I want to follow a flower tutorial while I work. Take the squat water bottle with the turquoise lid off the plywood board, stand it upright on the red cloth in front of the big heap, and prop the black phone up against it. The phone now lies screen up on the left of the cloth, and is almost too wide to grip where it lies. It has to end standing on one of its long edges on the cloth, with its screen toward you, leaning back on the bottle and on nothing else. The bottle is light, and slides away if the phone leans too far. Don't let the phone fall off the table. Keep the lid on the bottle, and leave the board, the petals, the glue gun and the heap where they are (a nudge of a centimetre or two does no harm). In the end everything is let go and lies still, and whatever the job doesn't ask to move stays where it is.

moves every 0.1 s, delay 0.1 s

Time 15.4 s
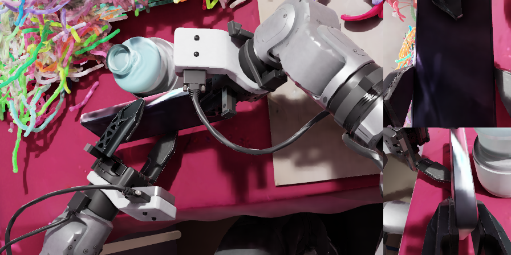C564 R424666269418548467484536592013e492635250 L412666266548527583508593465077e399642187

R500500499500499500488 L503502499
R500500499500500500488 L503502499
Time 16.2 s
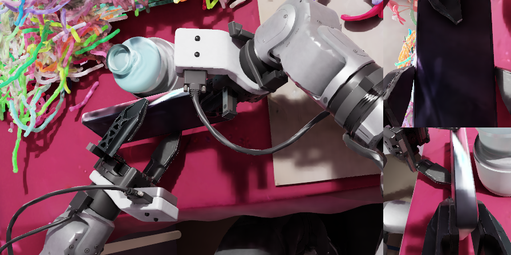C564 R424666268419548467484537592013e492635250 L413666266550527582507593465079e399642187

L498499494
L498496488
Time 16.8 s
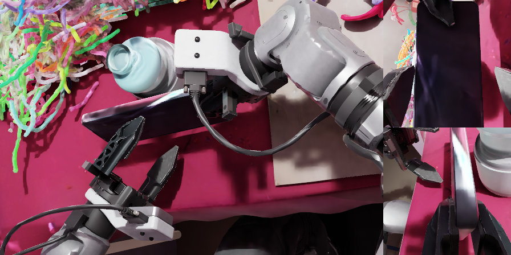C564 R424666268419548467484536592013e492635250 L412665260550529582507593463080e399639182

R501507503 L494480494
R500508502 L494482495
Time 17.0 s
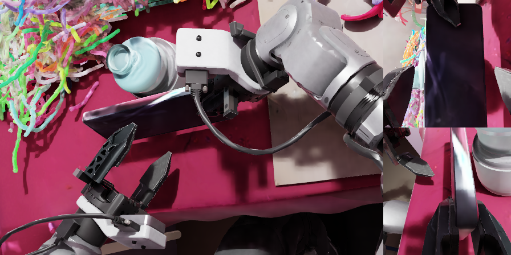C564 R425667269418548468485536592013e492635250 L411662258550528582507593464080e398637180

R500508501 L495486496
R500507501 L495489497
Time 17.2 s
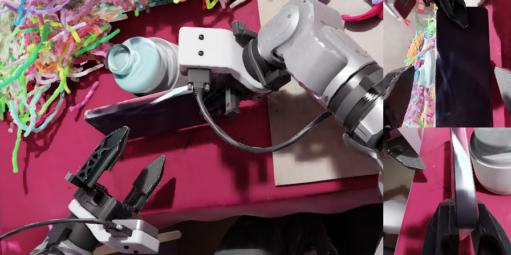C564 R424668269418547468485536592013e492635250 L410659257550528582507593464080e397636179

R501506501 L495491497
R500505501 L495492497
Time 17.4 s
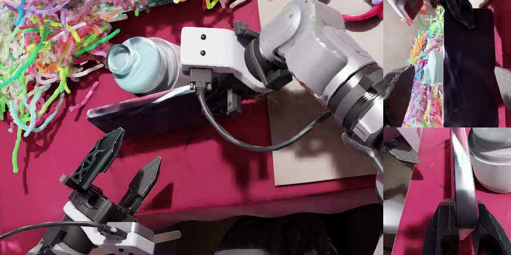C564 R425669269418547468485536592013e491635250 L410657257550527582507593465080e397635178

R500505500 L496492497
R500505500 L496493498
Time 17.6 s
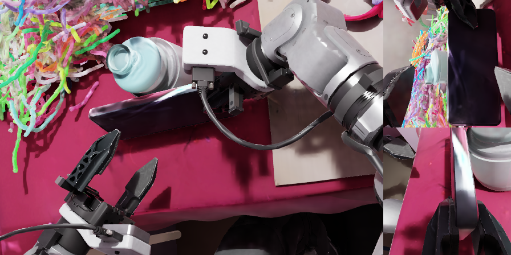C564 R425670270418547468485536592013e491635250 L409656256550527582507593465080e397634178

R501504500 L496494498
R501504500 L497497499
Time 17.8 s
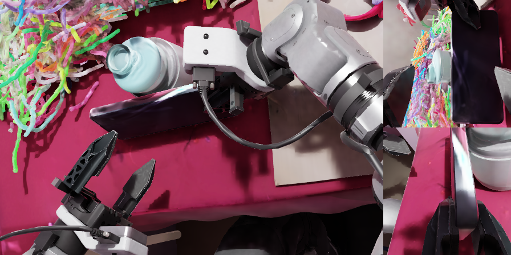C564 R425671270418547468485536592013e490635250 L409655256550527582507593465080e396633177

R500505500 L497498499
R500504500 L498499500
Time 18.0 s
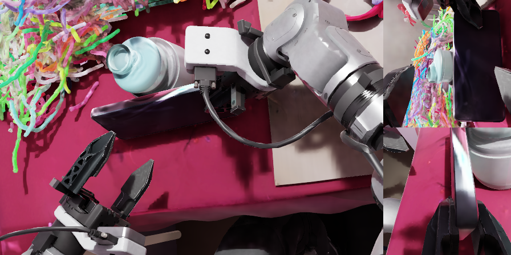C564 R425671270418547468485536592013e490635250 L409655256550527582507593465080e396633177

R500503500 L498499500
R501502500 L498499500
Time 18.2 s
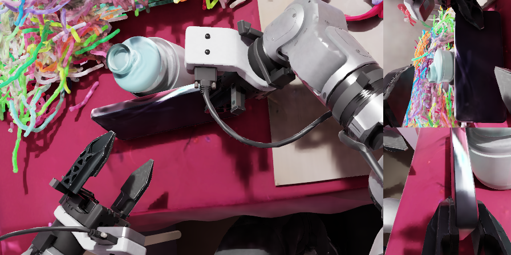C564 R425672270418547467484536592013e490635250 L409655256550527582507593465080e396633177

R501502500 L498499499
R501502500
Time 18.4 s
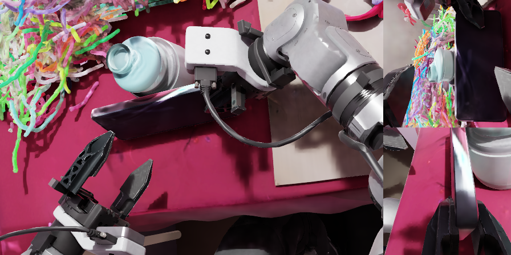C564 R425672270418547467484536592013e490635250 L409655256550527582507593465080e396633177

R501502500
hold
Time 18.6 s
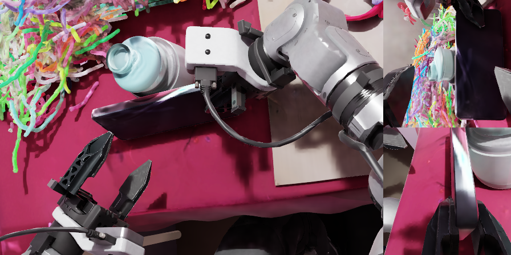C564 R425672270418547467484536592013e490635250 L408654256549527583507593465080e396633177

hold
hold
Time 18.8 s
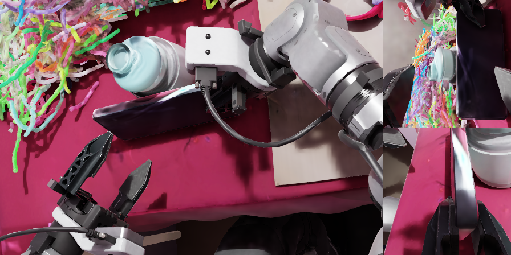C564 R425672270418548467484536592013e490635250 L408654256549527583507593465080e396633177

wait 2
R500500499500499500518
R500500500500500500518
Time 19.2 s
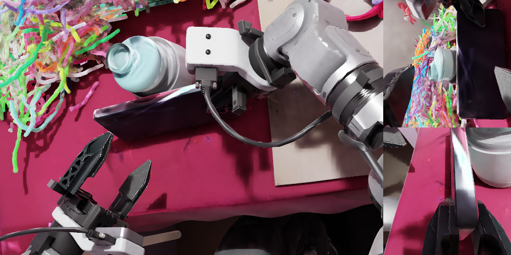C564 R425672270418548467484536592014e490635250 L408654256549527583507593465080e396633177

R500500500500500500514
R501502499
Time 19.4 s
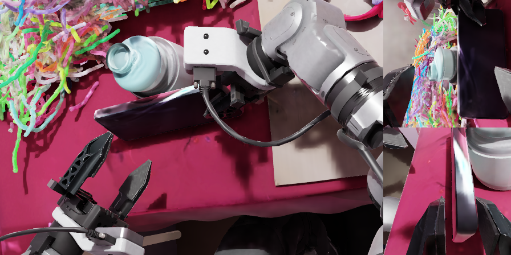C564 R424671270418547467483535592028e490635250 L408654256549527583507593465080e396633177

R501502499
R501502499
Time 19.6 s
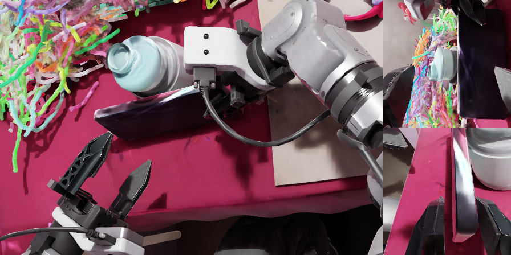C564 R424672270418547467483536592029e490635250 L408654256549527583507593465080e396633177

hold
R503494503
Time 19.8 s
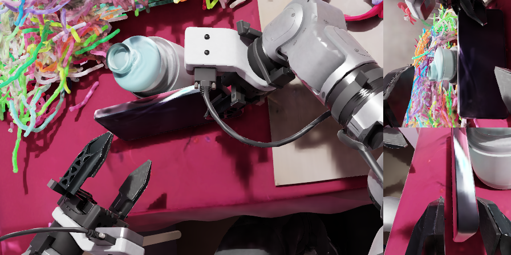C564 R425672270418547467483536592029e490635250 L408654256549527583507593465080e396633177

R506487506
R512475512
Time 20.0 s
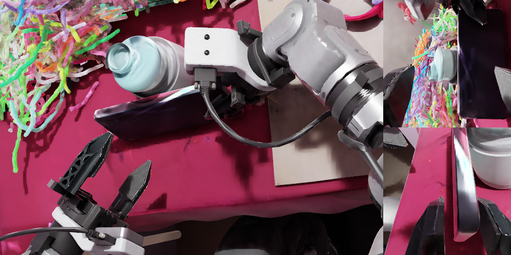C564 R425671270419548467484536592029e490635250 L408654256549527583507593465080e396633177

R514466516
R513468514
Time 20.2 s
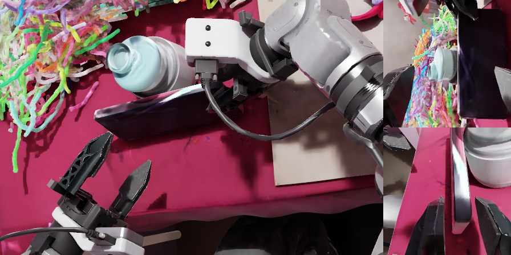C564 R427667272419549467484535592029e492633252 L408654256549527583507593465080e396633177

R510473510
R506483506
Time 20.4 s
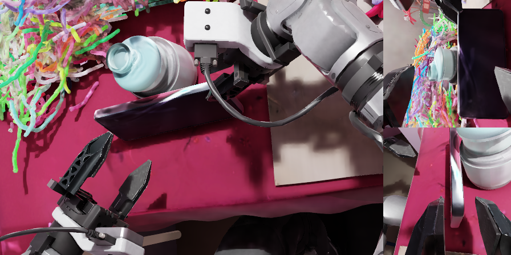C564 R429662275419549467484536592029e494631253 L408654256549527583507593465080e396633177

R503490504
R501495502
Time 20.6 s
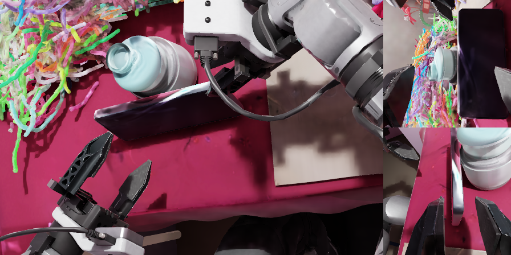C564 R430660275419548467484536592029e494630254 L408654256549527583507593465080e396633177

R501496502
R501496502
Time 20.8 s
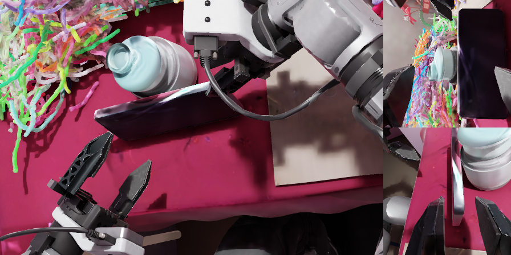C564 R430660275419548467484536592029e494630254 L408654256549527583507593465080e396633177

R500497502
R500498501
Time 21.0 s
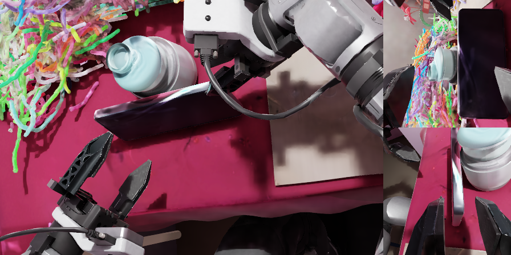C564 R430659276419548467484536592029e495630254 L408654256549527583507593465080e396633177

hold
hold
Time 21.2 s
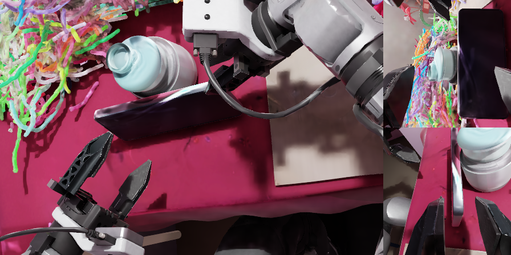C564 R430659276418547467483536592029e495630254 L408654256549527583507593465080e396633177

hold
hold
